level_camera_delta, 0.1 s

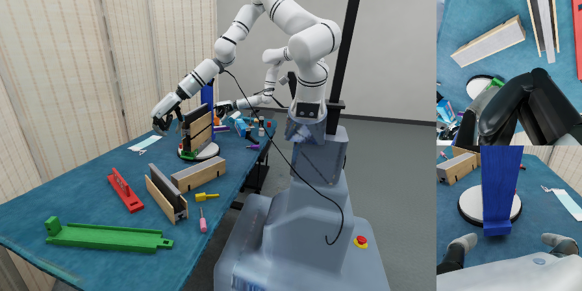R -21 370 1237, -54 46 -70, -83 -14 54, 87, tips -5 73 142, -12 148 152, -15 87 76, -34 79 72, -51 80 66. L -162 268 720, 5 94 34, -96 14 -25, 30, tips 2 92 123, 21 121 149, 21 87 84, 37 78 73, 54 80 67. Camera 486, 0 40 92, 100 1 0

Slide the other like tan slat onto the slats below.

R500500500500500500505t500500500i500499500 L500508480497494501506t500500499i500499500r500500500
